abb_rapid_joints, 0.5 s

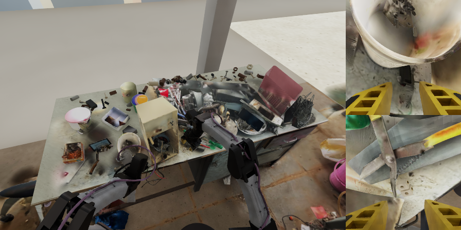R joints 26 138 123 -67 -14 76, 428 -54 54, 0 27 -96, -76 -63 -18, 43. L joints -28 82 32 2 -26 -59, 329 219 59, 73 11 -67, 49 -77 41, 32. Camera -61 63 856, 67 -4 -74, -4 -100 2
T_ROB_R: MoveAbsJ [25.9,137.9,122.7,-67.5,-14.3,76.3], vmax, fine, tool0;
T_ROB_R: g_MoveTo 42.5;
T_ROB_L: MoveAbsJ [-27.6,82.1,31.6,2.0,-25.6,-59.3], vmax, fine, tool0;
T_ROB_L: g_MoveTo 31.8;

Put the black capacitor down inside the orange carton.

T_ROB_R: MoveAbsJ [26.0,136.7,119.7,-64.7,-14.7,75.0], vmax, fine, tool0;
T_ROB_R: g_MoveTo 36.4;
T_ROB_L: MoveAbsJ [-27.2,84.1,31.7,3.7,-24.8,-58.3], vmax, fine, tool0;
T_ROB_L: g_MoveTo 30.4;
